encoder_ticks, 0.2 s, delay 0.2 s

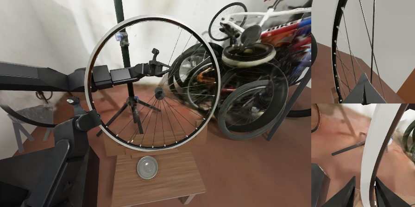R joints -31 1 47 -102 -28 36 62, 330 170 200, 17 80 -57, 96 0 29, 31. L joints 61 -22 -27 33 84 -47 -24, 709 227 371, 69 -68 26, -69 -50 52, 0. Camera 486 -240 588, 24 72 -65, 95 -30 2
1696,2064,2587,887,1728,2458,2757,31,2744,1794,1737,2427,3009,1513,1779,0

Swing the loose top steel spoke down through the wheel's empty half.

1698,2063,2589,889,1733,2452,2756,5,2747,1796,1731,2426,3001,1510,1778,0
